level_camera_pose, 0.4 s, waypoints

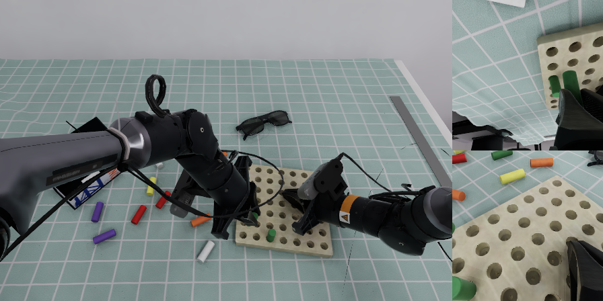R 140 529 309, -61 55 57, 69 1 73, 0. L 52 476 236, 48 87 -10, 30 -6 95, 12. Camera 554, 1 78 63, 100 -2 0
R535632327439555557569501573000 L513619309548587490530494595012

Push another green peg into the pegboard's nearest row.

R536633327440557556569501573000 L514621307548587488531496595000
